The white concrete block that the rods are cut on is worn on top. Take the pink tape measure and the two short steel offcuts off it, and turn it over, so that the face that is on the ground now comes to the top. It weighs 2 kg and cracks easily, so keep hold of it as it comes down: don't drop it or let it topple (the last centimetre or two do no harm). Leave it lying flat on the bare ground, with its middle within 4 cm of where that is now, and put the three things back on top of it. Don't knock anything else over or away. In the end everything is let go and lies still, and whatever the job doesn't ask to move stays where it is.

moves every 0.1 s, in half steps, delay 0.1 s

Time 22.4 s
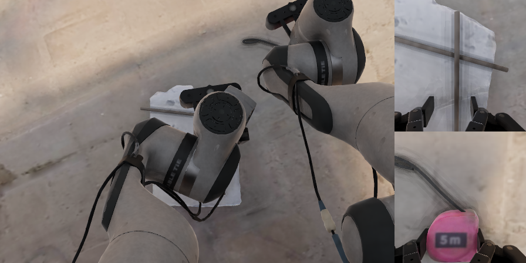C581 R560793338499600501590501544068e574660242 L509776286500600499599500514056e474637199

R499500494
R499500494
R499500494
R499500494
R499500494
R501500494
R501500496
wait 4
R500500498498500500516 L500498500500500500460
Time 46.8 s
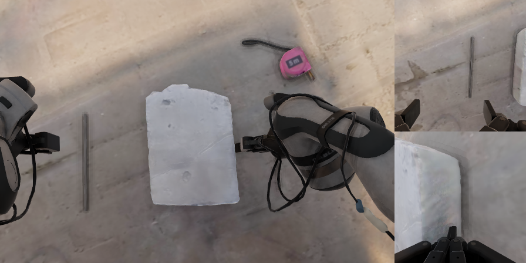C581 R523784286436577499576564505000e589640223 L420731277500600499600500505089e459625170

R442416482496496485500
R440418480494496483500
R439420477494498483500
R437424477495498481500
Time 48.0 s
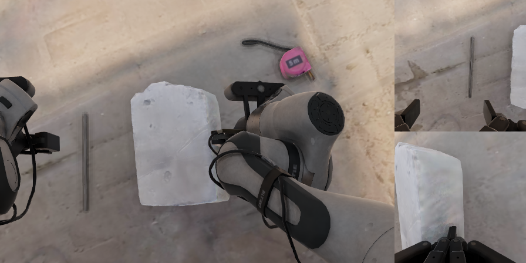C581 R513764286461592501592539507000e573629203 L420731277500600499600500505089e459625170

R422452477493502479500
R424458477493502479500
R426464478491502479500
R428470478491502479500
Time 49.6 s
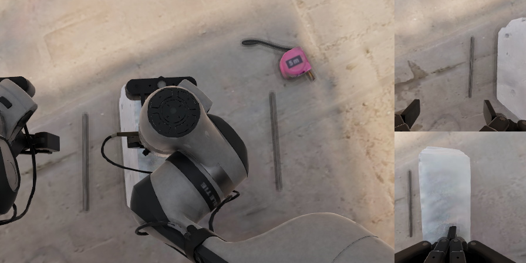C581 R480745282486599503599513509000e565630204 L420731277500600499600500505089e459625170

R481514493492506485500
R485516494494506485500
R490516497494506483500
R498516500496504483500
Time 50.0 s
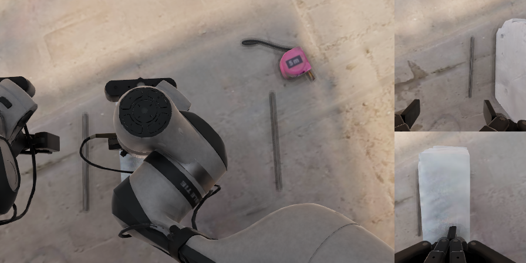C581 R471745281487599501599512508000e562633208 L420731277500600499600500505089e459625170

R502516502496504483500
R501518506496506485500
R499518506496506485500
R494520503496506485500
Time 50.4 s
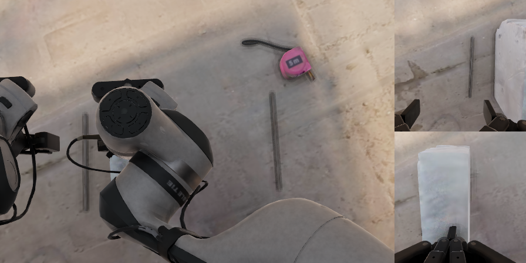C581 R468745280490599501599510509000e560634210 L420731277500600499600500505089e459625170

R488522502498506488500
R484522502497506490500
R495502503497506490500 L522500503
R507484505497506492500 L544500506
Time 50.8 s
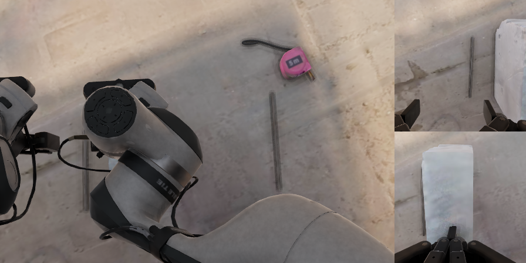C581 R465744280492600500599508508000e559635212 L421731277500600499600500505089e459625170

R541476508499506490500 L566504507
R577466511499506490500 L580506509500498500500
R606460509500506488500 L584508508
R628462506498504488500 L582510505
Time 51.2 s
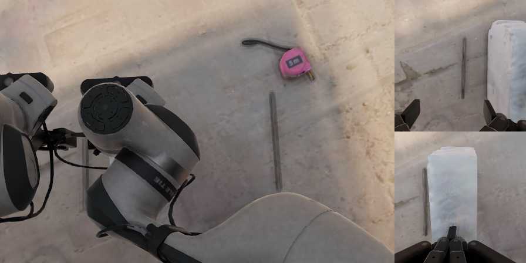C581 R466742282492600500599508507000e559635210 L431732279500600499600500506089e460625170

R643470500500502488500 L578510503502496500500
R646478494500502488500 L575512500
R627484489500502488500 L559508498
R625490487499502490500 L559510498
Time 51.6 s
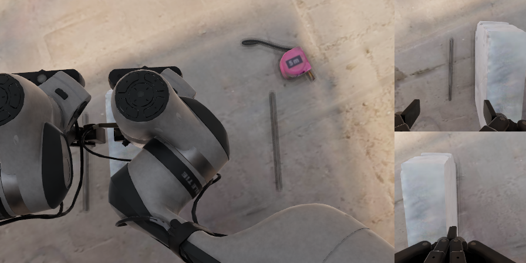C581 R481739284494600500600506507000e564631204 L442735281499600499600501507089e462625171

R625492487499502490500 L561512500
R631496490499502490500 L566516501502496498500
R618496490499502490500 L558516502
R608498491501502492500 L552518501
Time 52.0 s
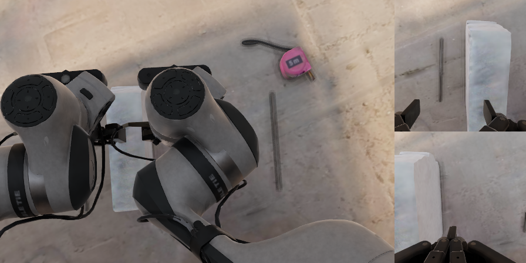C581 R494738284496600500600504507000e566628198 L451737281499600499600501508089e463625171

R596500489501502494500 L546518502
R586500490501502494500 L540518503
R578502491501502494500 L536516505
R570502491501502494500 L532514504
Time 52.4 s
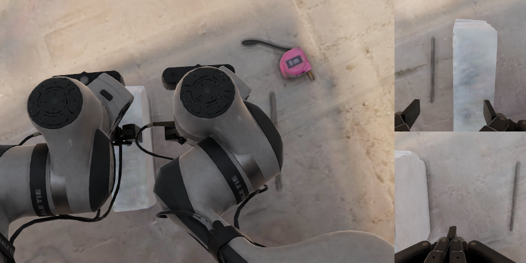C581 R502738284497600499600503507000e568626194 L456739282499600499600501508089e464625172

R562502492 L526512504
R557500494 L524510503
R553500493 L522508503
R553500493 L520508503
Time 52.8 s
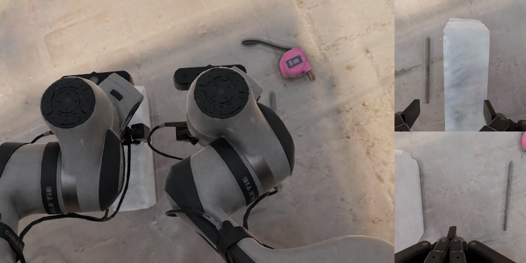C581 R506739284497600499600503507000e569626192 L460741282499600499600501508089e464625173

R551500493 L520508503
R547500492 L518506502
R541498494 L514504502
R537498493 L510502501
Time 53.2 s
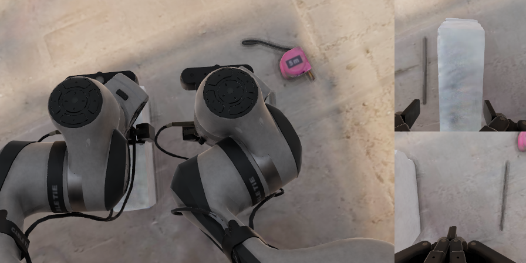C581 R509739284497600500600503507000e569626191 L462742282499600499600501509089e464625173

R533498492 L506500501
R533498492 L506500501
R533500492 L506500501
R533500492 L504500501
R531500492
R531498494
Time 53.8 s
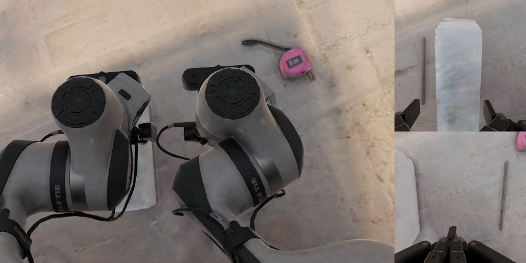C581 R509739284497600500600503508000e569625191 L462742283499600500600501508089e464625173

R531498494
R531498494
R531498494
R531498494
R529498494
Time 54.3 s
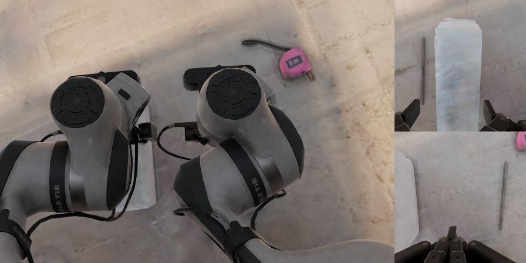C581 R511739284498600500600502507000e569625190 L462742283500600500600500509089e464625173

R521498493
R511498493
R503498494
hold
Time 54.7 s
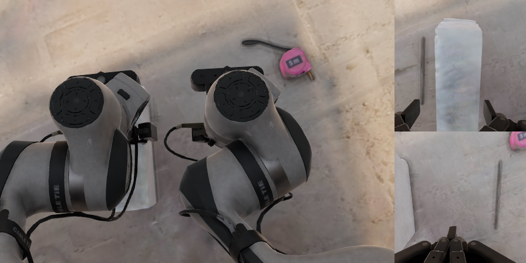C581 R513739284499600500600501506000e570625189 L462742283500600500600500509089e464625173

hold
hold
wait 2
R514506500498500500540 L502504500
R528510504498500500540 L506508501
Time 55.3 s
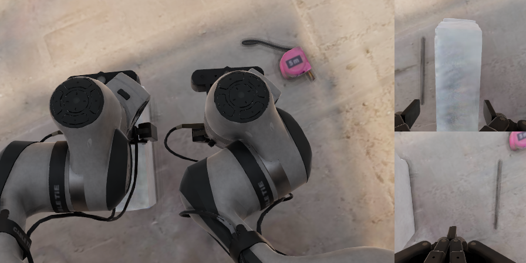C581 R513739283499600500600501506003e570625189 L463742283500600500600500509089e464625174

R555518510498500500540 L508512501
R577524515500502500540 L508516503
R574522516502502500534 L508514503
R578524519502502500525 L506514503
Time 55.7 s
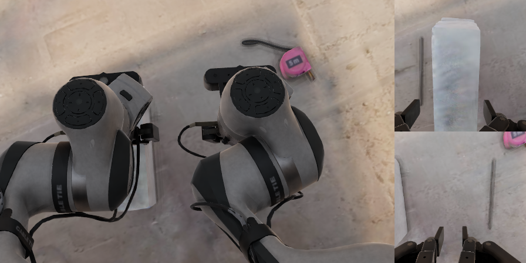C581 R522742285499600499600501506040e571625189 L463744283500600500600500509089e464625174

R578526517502500500516 L504512503
R582526519502500500507 L502512502
R586528520 L502512500
R590530520 L500512500
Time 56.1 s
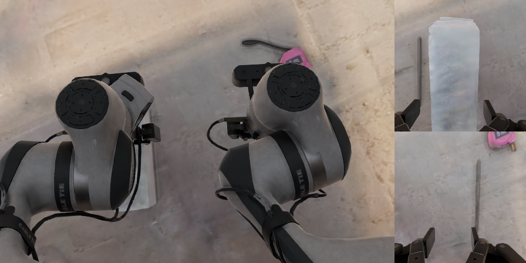C581 R535746287499600498600501505056e572625189 L464746283500600500600500509089e464626175

R574526518 L500512500
R560522516 L500514500
R548518515 L500518502
R529512512 L500528502
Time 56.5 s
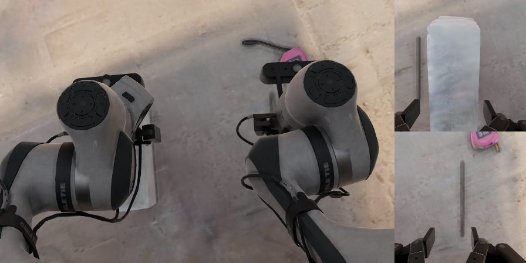C581 R545749289499600499600501505056e574625189 L464748283500600500600500509089e464626176

R517510510 L500538502
R507506509 L500532500
R503506508 L500532500
R501504508 L500528502
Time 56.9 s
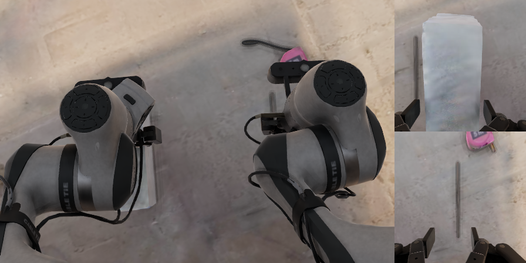C581 R547749289499600499600501505056e574625190 L464752283501600500600499509089e463626179

R501504508 L498524502
R501504508 L498522502
R501504508 L498520502
R501504508 L498520502
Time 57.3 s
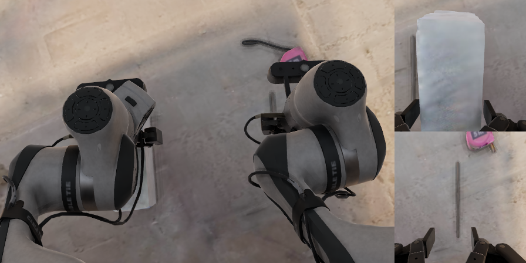C581 R547749289499600499600501505056e574625190 L464755283501600500600499509089e463627180

R501506506 L498520502
R501506504 L496516501
R501506504 L496510499
R501504504 L496504499
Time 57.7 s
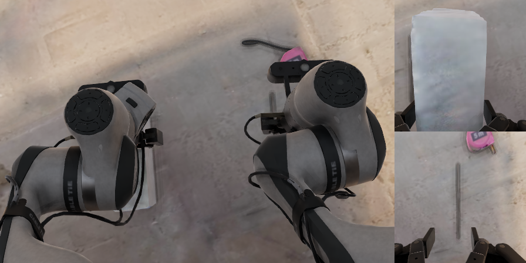C581 R547749290499600500600502505056e574625190 L464758283502600500600499509089e463628182

R501504504 L496502501
R501504504 L496500501
R501504504 L496500501
R501504504 L496500501
R501504504 L496500501
R502504502 L496500501
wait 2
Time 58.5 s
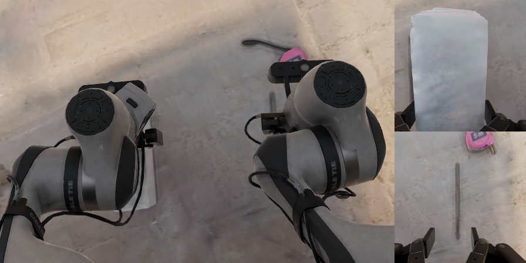C581 R547750290499600500600501506056e574625190 L464759283501600500600499508089e463628182

hold
hold
hold
hold
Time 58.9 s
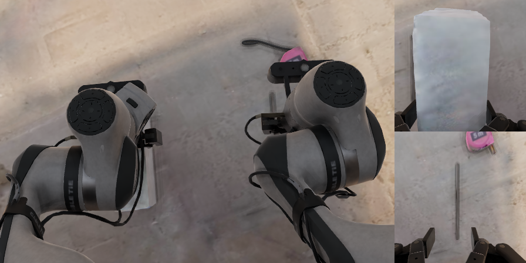C581 R547750290499600500600501506056e574625190 L464759283500600500600500509089e463628182

hold
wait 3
L500500500500500500460
L500500500500500502460
L500500500500500502460
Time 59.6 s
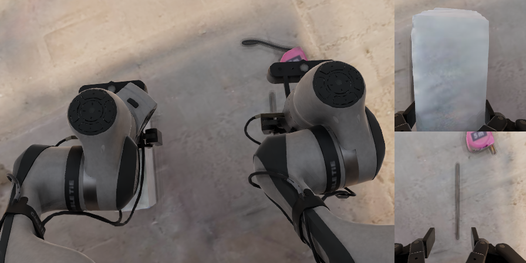C581 R547750290499600500600501506056e574625190 L464759283500600500600500509076e463628182

L498500500500500500460
L498498500500500500460
L498498500500500500460
L498498500500500500460
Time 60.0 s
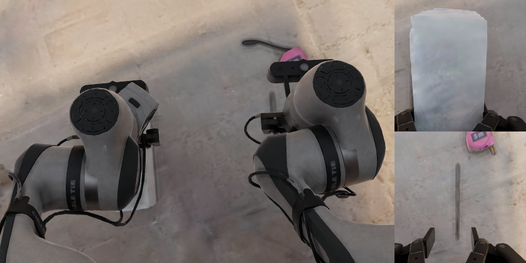C581 R547750290499600500600501506056e574625190 L464759283499600500600501509075e463628182

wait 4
L498486502
L497476506
L498446514
L497416522
L498384530
L499352538
L498360540
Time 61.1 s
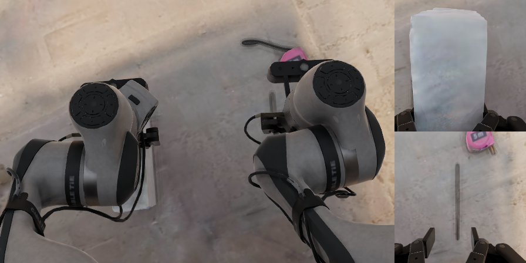C581 R547750290499600500600501506056e574625190 L464757283499600496600501509075e463628183

L508356542509500491490
L516360532510500485490
L533374523508502469490
L546388516510504457490
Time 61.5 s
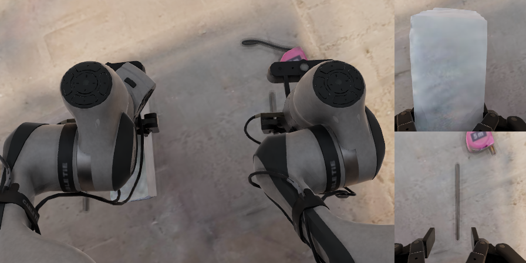C581 R547750290499600500600501506056e574625190 L466747288504600497599497510075e463628182

L555400514511504449490
L559410512514504445490
L563412513514506441490
L565416513514506439490
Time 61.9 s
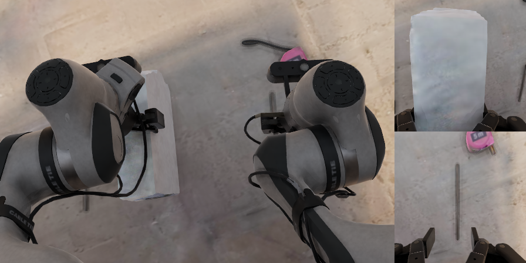C581 R547750290499600500600501506056e574625190 L473744288527596498596473511075e462628182

L567422515514506439490
L568426517515504437490
L568434519515504435490
L568440519515502433490
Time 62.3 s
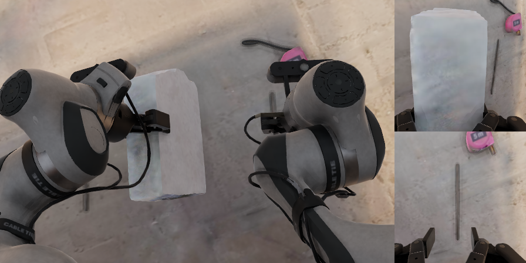C581 R547750290499600500600501506056e574625190 L481745288551586499586450509075e460629185

L566446521515502433490
L564448521516502431490
L563448523516502429490
L565444525516502428490
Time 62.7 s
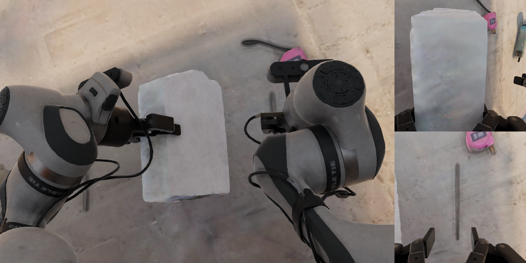C581 R547750290499600500600501506056e574625190 L487750287568573500573432508075e457632191

L565440529516502428490
L562436535516500428490
L555432540515500435490
L547430541516500442490
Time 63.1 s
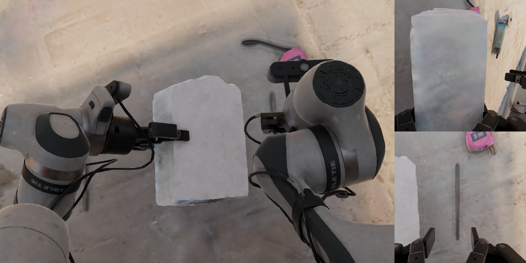C581 R547750290499600500600501506056e574625190 L494759286585553501553415508075e452639201

L535428539516500454490
L527426536515500462490
L522422531514500470490
L519418525514498474490
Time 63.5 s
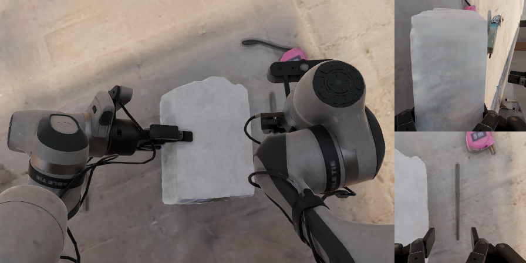C581 R547750290499600500600501506056e574625190 L495766287588547501547412507075e450644207

L517418523513498476490
L516420518513498478490
L514426518511498479490
L512430514511498479490
